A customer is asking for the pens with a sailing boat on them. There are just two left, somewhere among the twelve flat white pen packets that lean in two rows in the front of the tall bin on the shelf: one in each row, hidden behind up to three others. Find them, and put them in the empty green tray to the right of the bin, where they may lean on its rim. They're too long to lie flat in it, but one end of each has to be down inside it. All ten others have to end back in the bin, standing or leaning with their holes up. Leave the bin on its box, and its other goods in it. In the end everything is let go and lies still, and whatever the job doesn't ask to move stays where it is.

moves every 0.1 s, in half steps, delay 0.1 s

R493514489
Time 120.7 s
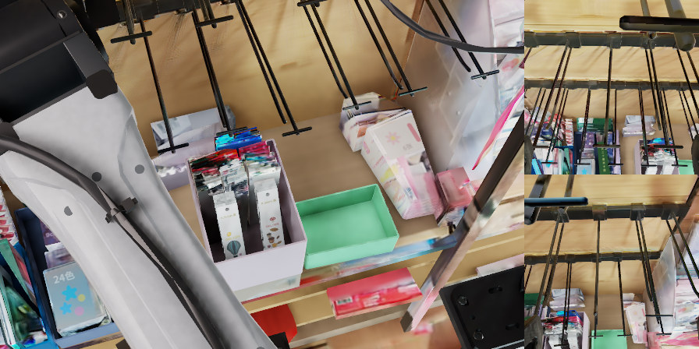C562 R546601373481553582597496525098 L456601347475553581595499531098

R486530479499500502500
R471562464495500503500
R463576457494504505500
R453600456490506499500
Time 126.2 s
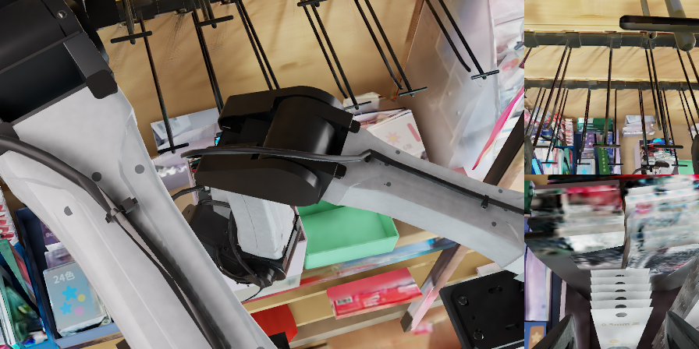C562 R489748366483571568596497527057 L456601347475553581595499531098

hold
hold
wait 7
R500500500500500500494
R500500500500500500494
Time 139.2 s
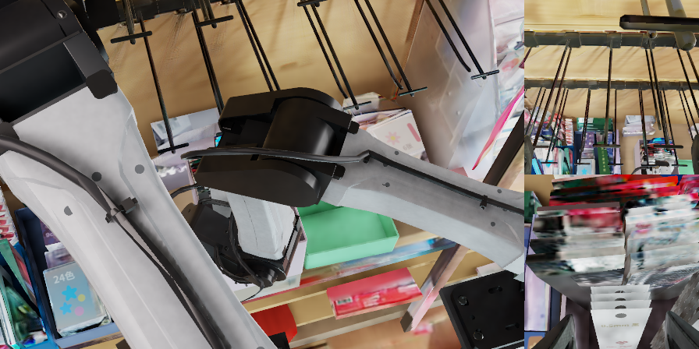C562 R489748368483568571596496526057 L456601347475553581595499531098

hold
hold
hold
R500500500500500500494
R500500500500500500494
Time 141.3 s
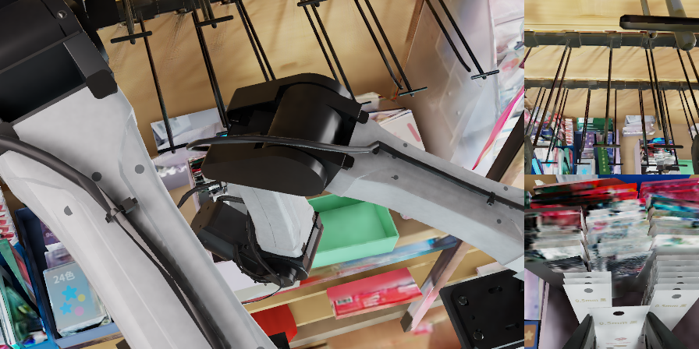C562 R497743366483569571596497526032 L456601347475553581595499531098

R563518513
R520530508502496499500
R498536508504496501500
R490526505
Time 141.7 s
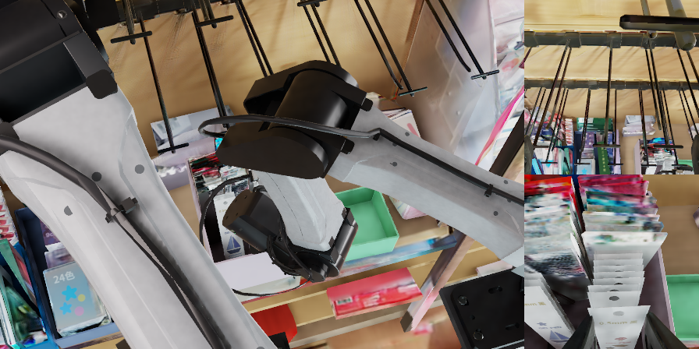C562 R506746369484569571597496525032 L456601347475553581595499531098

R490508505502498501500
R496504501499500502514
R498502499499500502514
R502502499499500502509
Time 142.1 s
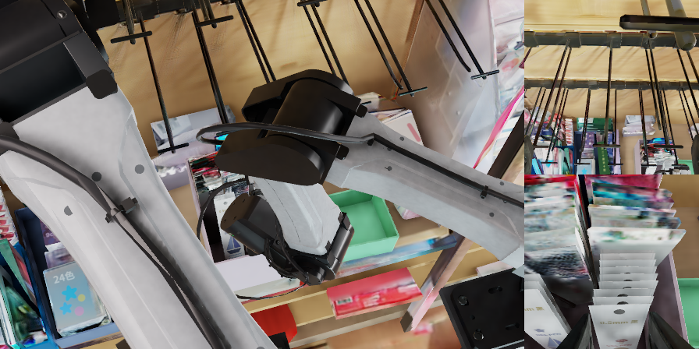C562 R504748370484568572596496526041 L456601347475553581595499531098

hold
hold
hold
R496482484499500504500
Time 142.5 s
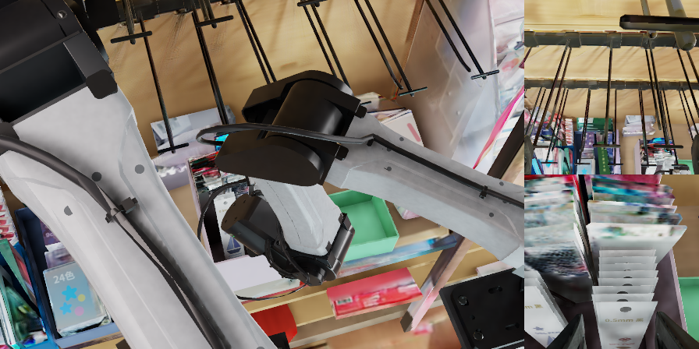C562 R504748370483568571596496526045 L456601347475553581595499531098

R495464469500500506500
R471458464501500509500
R433448467504500514500
R401446476507502517510
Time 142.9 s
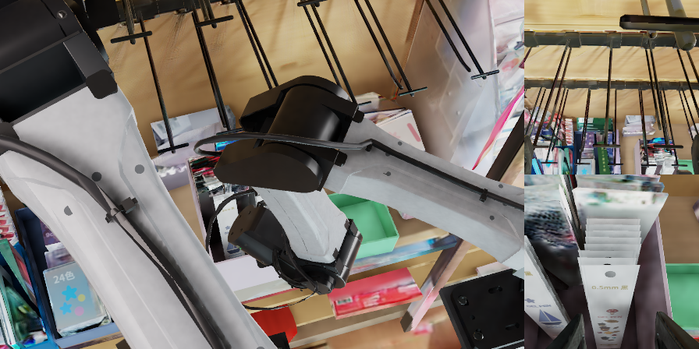C562 R507748364485570569596494528045 L456601347475553581595499531098

R382446483509504517510
R405466490509504513508
R435482495508506509500
R461488517506506506500
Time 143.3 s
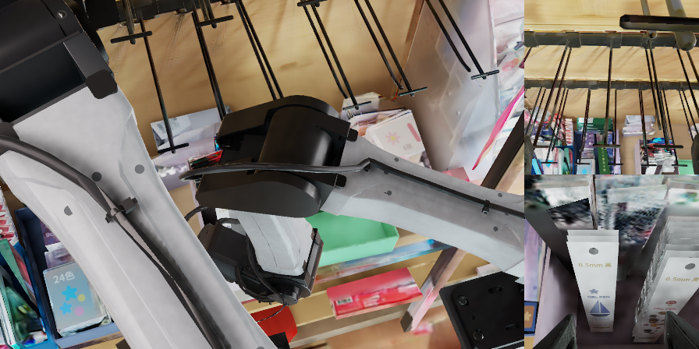C562 R495747360482570569595495529057 L456601347475553581595499531098

R473492534506506506500
R487494529506504502500
R499498518
R501500509
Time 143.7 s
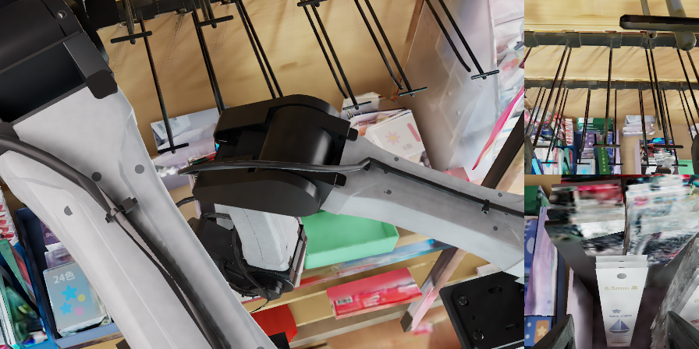C562 R490746363482568571596498527058 L456601347475553581595499531098

hold
R499498504
R499496504
R501498502
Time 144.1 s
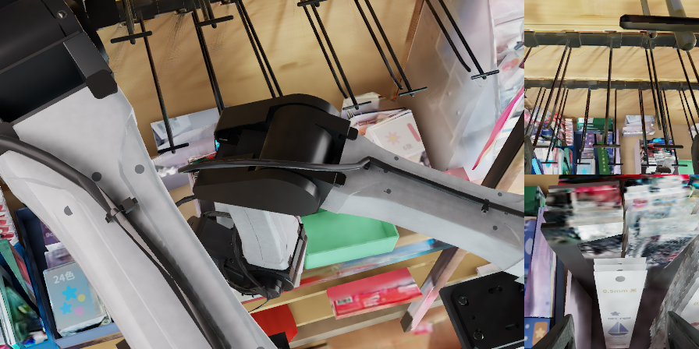C562 R490746363482568571596497527058 L456601347475553581595499531098

hold
hold
hold
hold
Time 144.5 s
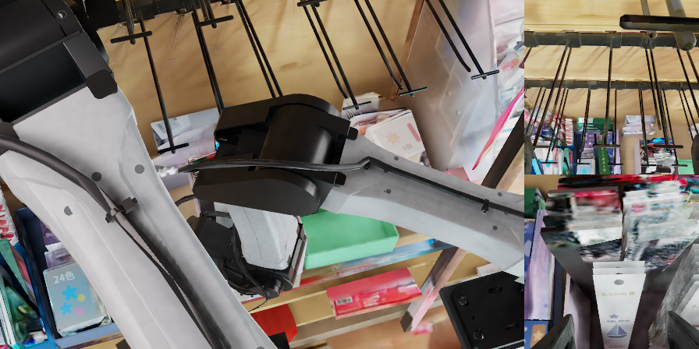C562 R490746364482567572596496527058 L456601347475553581595499531098

hold
hold
R496494499508500502500
R493490496515498505500
R495484503527500508500
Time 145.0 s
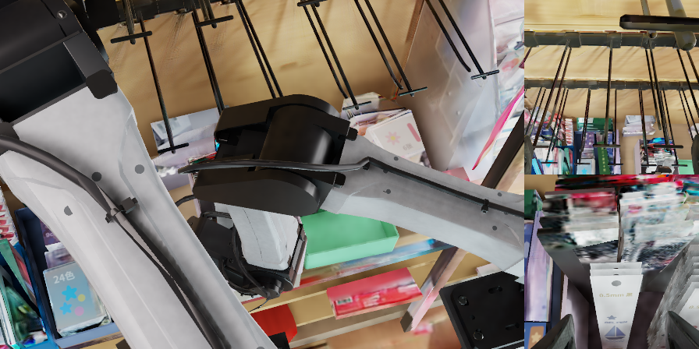C562 R490745364483566573596496526058 L456601347475553581595499531098

R495480503533500508500
R500480506534500504500
R501480509533500502500
R506484514525502499496
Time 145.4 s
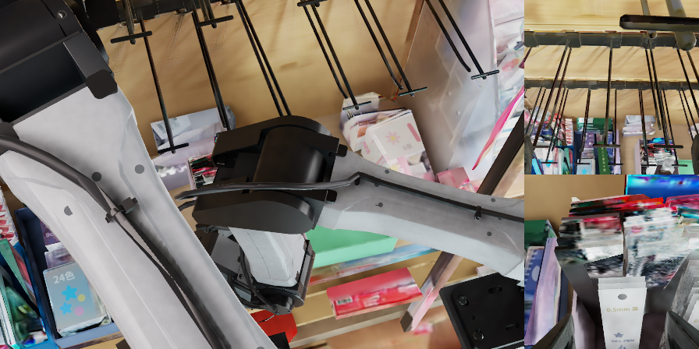C562 R489743365478552583597499526058 L456601347475553581595499531098

R507490517518504497495
R504492516513504498495
R499494516508502500500
R494498513
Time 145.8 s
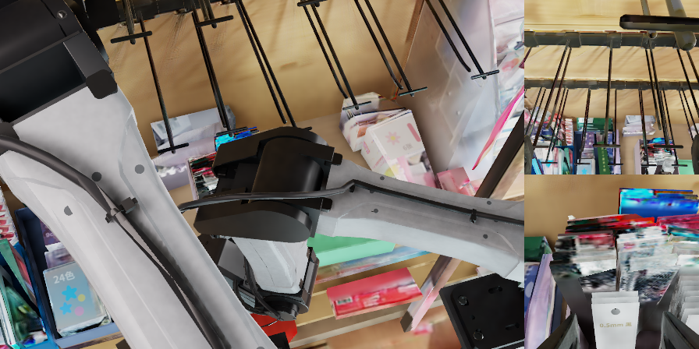C562 R490742367479544588597496525053 L456601347475553581595499531098

R492504514499496502500
R492504519
R494508519
R492506512
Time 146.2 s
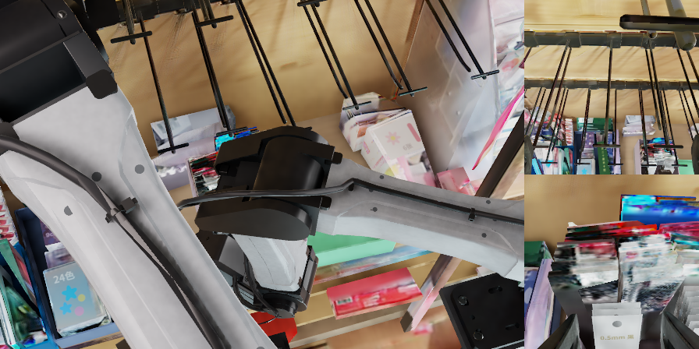C562 R489743369479542588597496525052 L456601347475553581595499531098

R493504504
R491500501
R493500502
R494500500
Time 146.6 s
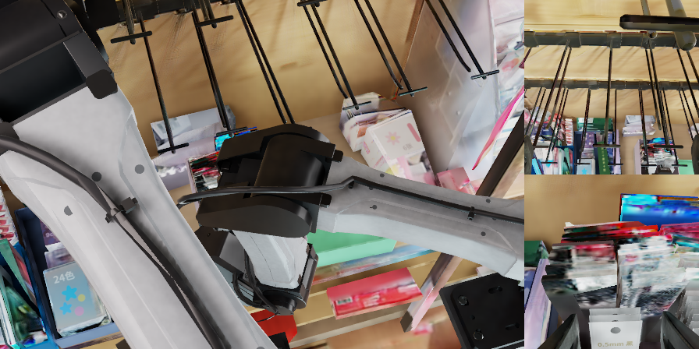C562 R489743370479543588597495525052 L456601347475553581595499531098

R494500500
R496500501
hold
hold
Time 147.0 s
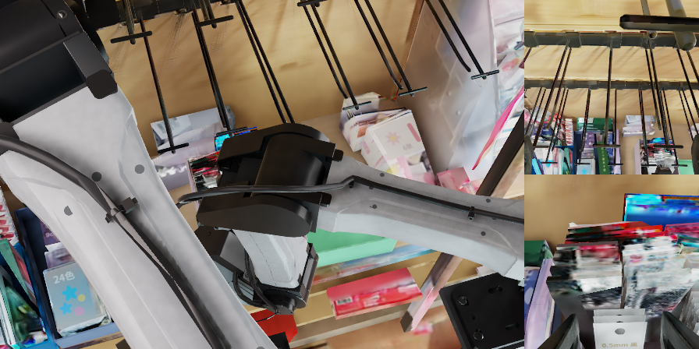C562 R488743370478543587596496526052 L456601347475553581595499531098

hold
hold
R500500500501502498494
R500500500501502498494
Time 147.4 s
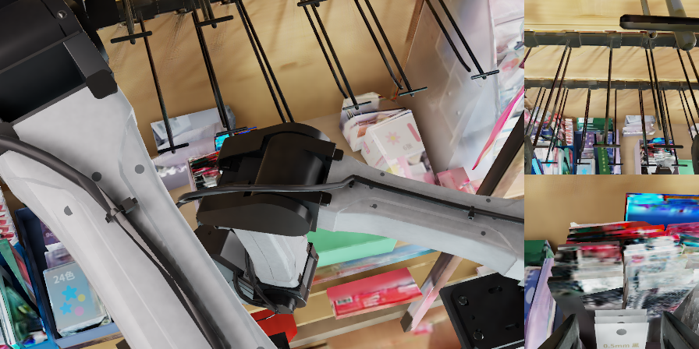C562 R488743370477543587596497527051 L456601347475553581595499531098

R500498500500502500488
R500498500502502501488
R500498500502502501488
R500498500502502501488
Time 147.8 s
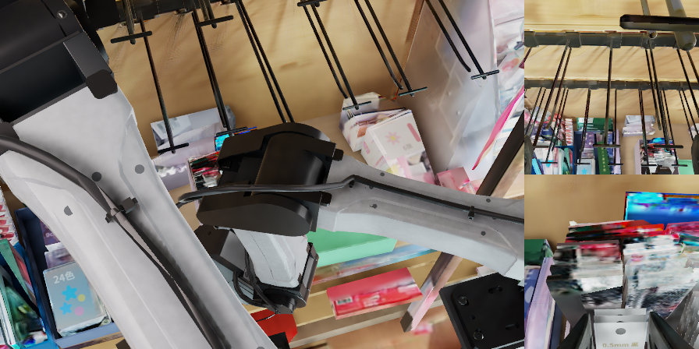C562 R488743370478543587596496527035 L456601347475553581595499531098

R500498500500500500488
R500498500500500500488
R500500500500500500494
R500500500500500500494
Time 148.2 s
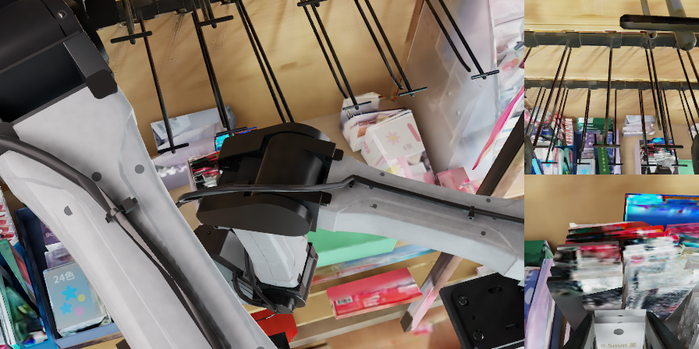C562 R488743370478543587596496526032 L456601347475553581595499531098

R500498500500500500494
R500500500500500500504
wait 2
R493482489498500501507
R486466477495498503500
R491456468489500501500
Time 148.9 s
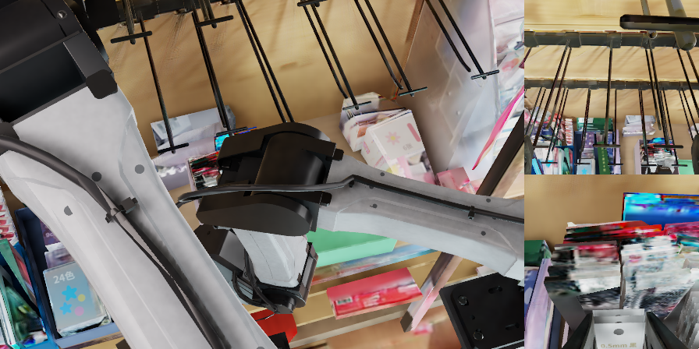C562 R489743370479544587597495526033 L456601347475553581595499531098

R485446460486498506500
R482436455481500509500
R487440446474500509500
R491440434468498509500
